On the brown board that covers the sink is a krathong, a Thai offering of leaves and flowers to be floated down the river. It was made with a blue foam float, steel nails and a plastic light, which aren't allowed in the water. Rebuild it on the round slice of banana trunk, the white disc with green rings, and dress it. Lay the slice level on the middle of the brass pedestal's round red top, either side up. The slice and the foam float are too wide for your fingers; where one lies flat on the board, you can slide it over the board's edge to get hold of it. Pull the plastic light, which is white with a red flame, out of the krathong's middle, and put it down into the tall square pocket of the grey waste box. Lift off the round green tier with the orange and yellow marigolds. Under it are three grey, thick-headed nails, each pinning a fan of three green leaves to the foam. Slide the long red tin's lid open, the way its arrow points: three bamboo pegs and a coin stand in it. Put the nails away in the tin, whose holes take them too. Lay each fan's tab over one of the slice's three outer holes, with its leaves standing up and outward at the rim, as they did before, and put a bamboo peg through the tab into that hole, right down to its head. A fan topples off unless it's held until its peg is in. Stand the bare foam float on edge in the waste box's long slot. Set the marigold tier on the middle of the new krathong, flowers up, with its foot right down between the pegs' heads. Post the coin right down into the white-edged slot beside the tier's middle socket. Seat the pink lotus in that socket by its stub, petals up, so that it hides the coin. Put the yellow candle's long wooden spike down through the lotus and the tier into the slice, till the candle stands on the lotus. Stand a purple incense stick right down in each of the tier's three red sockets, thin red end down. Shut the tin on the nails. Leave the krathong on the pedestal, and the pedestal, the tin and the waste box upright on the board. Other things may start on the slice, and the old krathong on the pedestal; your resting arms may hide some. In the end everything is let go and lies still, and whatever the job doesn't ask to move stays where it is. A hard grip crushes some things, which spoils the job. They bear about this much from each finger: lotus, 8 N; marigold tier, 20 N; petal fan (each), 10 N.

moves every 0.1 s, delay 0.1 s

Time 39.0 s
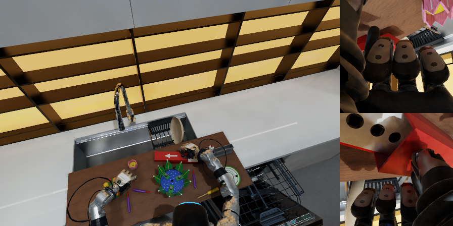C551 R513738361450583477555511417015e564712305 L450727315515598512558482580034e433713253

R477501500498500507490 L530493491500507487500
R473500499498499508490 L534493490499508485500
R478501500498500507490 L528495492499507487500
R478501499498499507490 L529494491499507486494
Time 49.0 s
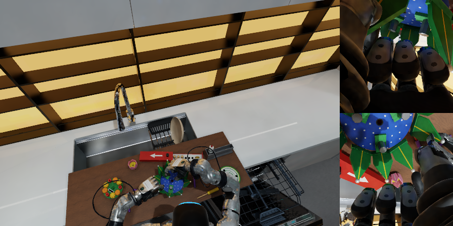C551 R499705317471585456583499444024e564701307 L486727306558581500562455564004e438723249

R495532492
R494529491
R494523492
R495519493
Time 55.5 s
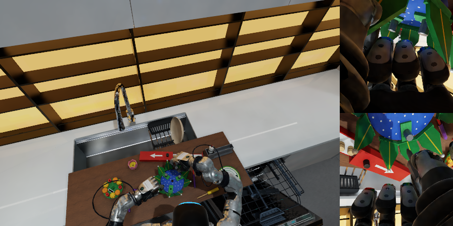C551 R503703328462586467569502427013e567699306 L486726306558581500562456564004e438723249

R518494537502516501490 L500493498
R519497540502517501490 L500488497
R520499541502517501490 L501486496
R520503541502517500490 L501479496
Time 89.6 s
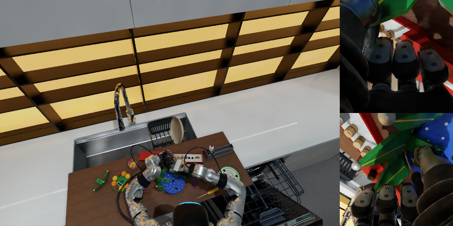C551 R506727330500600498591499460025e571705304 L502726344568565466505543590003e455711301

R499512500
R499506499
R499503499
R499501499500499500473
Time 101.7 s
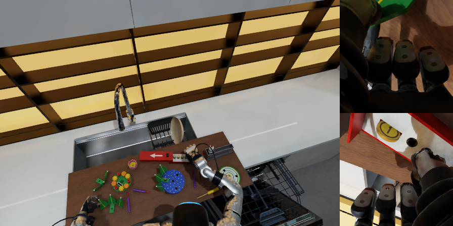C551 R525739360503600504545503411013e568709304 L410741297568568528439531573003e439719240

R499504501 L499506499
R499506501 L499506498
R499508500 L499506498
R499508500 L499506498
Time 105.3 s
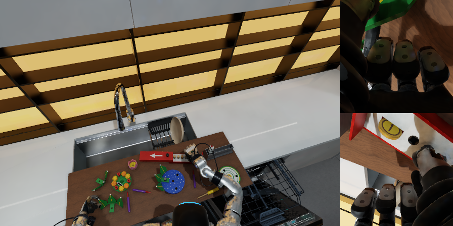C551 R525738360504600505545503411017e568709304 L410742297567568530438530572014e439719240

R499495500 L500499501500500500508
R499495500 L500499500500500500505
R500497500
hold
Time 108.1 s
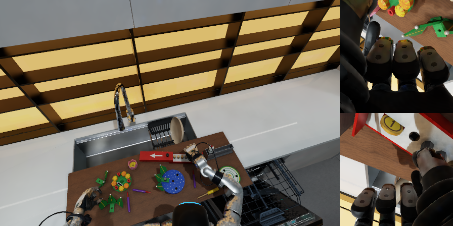C551 R525737360503600505545503411017e568708304 L421712297560576524464499593020e438713238

L534501507511519510500
L534501507511519510500
L534502507511518509500
L534502507511518509500
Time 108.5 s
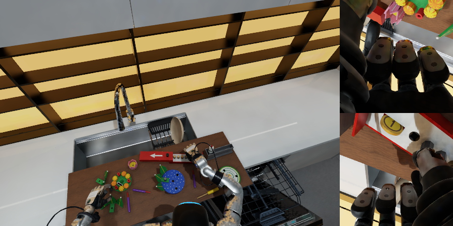C551 R525737360503600505545503411017e568708304 L432713300555581522487482598020e439718238

L534501506511519509500
L534501506511519509500
L534502506512519509500
L534502507511518509500
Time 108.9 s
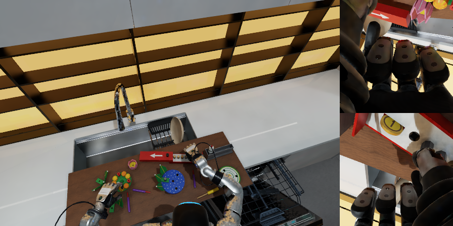C551 R525737360503600505545503411017e568708304 L443713302548585522511469595020e441722240

L534502507511518509500
L534503507510518509500
L534503506511518509500
L533503506510518509500
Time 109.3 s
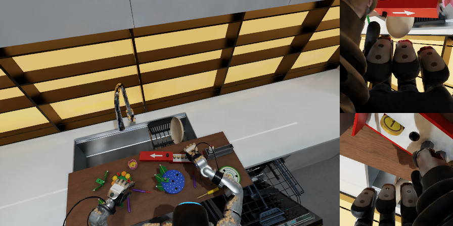C551 R525737360503600505545503411017e568708304 L454713304542587525535459584020e441725244

L534503506511519509500
L534503506510519509500
L534503506510519509500
L533503506509518509500
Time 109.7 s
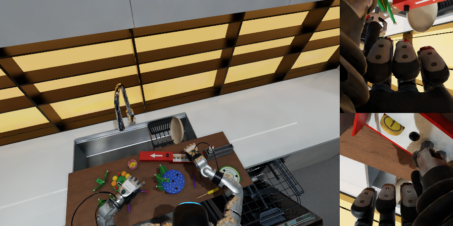C551 R525737360503600505545503411018e568708304 L465713307537589529557454568020e440727250

L530503506508516508500
L523503504506513506500
L518506503504510504500
L515508502503508503500
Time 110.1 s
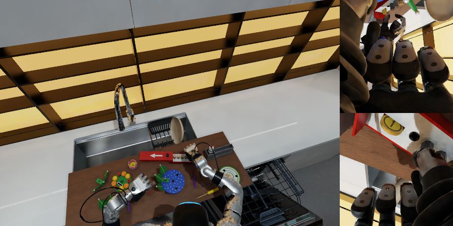C551 R525737360503600505545503411018e568708304 L474713309532589532573455552020e439727257

L514508502503507502500
L512507502502507501500
L509505501502505500500
L506506501501504500500
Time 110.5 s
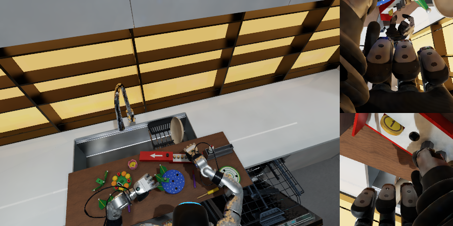C551 R525737360503600505545503411018e568708304 L478716309530589534578457545020e440728259

L505507501500503499500
L505508501500503499500
L505507501
L504504501
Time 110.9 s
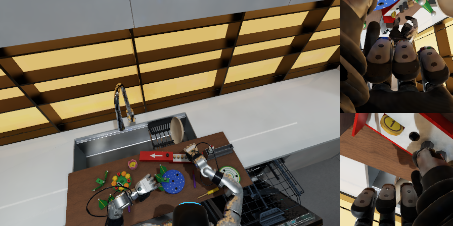C551 R525737360503600505545503411018e568708304 L479718309529589534580457543020e441729259

L503502500
L503500500
L503500500500502498500
L503500500500502498500
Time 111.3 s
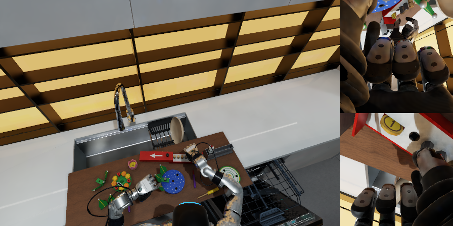C551 R525737360503600505545503411018e568708304 L479719310529589534580458543020e441730259

L503500500500502498500
hold
hold
hold
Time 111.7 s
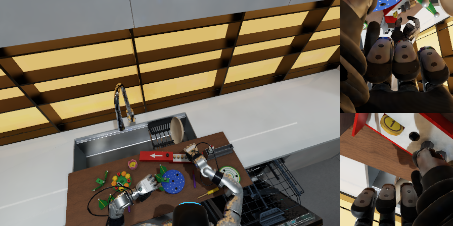C551 R525737360503600505545503411018e568708304 L479719310531589534580457542020e442730260

hold
hold
L501502501500499499500
L502505501
L503511503
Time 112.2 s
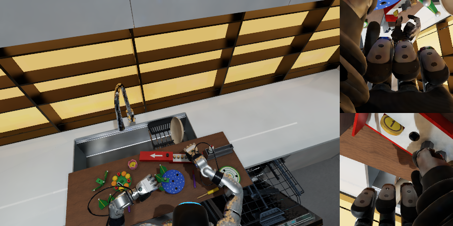C551 R525737360503600505545503411018e568708304 L480719310532588534579455542020e442731260

L504515504500499501500
L505517505
L505517506
L504514505
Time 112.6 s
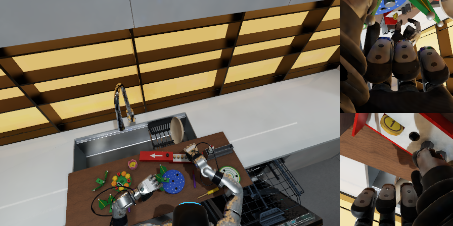C551 R525737360503600505545503411018e568708304 L481724311533588534578454542020e445734260

L503511504
L501506502
L501503501
L500501500500500501495
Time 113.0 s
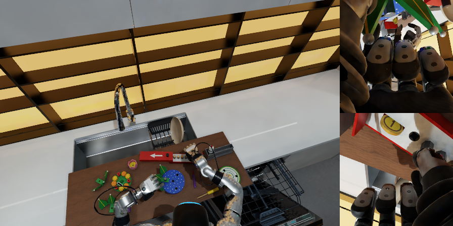C551 R525737360503600505545503411018e568708304 L482727312532588534579455543020e447736260

L500501500500500501495
L500500500500500501492
L500501500500500501492
L500501500500500501495
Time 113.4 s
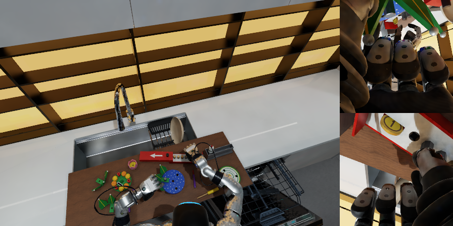C551 R525737360503600505545503411018e568708304 L482727312532588534579455543013e447736260

L500500500500500501495
L501500500500500500495
hold
hold
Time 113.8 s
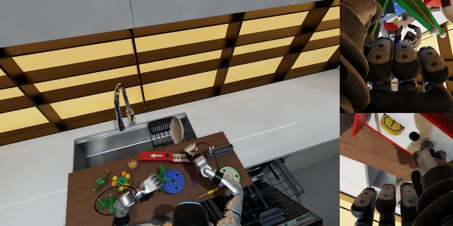C551 R525737360503600505545503411018e568708304 L482727312531589534579456543004e447736260

hold
R494497495498499502500 L500500500500500500506
R489494490497499504500
R481490481494498507505
R474486475493496509505
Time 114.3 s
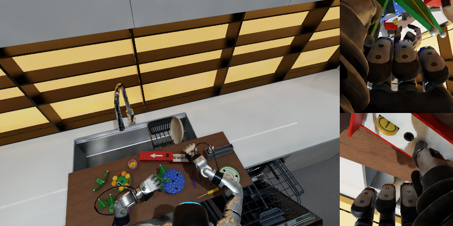C551 R523736358501600503545502411018e568708304 L482727312531589534579456543004e447736260

R474486475493496509500
R474486475493496510505
R473486473493496511505
R471485471492496511500
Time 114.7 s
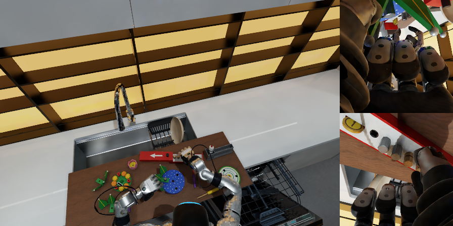C551 R514731350490599494549500413022e566708305 L482727312531589534579456543004e447736260

R480489480495498508500
R481489481495498508500
R478488477493497509500
R472486471492496510500
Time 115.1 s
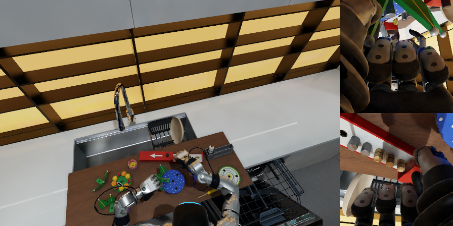C551 R507727342480597487552500415022e564708306 L482727312531589534579456543004e447736260

R481490481494497507500
R482491481494497507505
R480491478493497508505
R477490476493497509500
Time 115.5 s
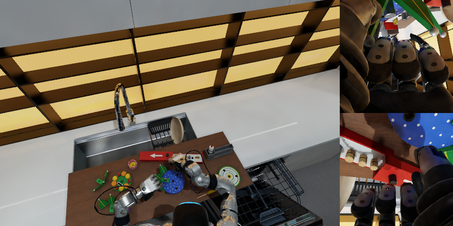C551 R499723335471593479555499417024e560708307 L482727312531589534579456543004e447736260

R483492481495498507500
R487498485496498505500
R488503486496498504500
R488505488496498504500
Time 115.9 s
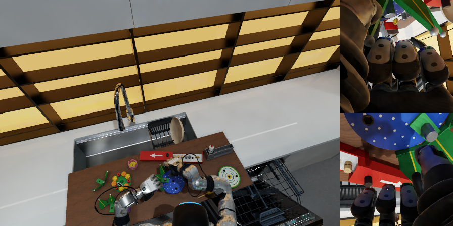C551 R493720328464589473558499418025e556708307 L482727312531589534579456543004e447736260

R491506490497499504500
R493506492498499502500
R496508494
R497510497
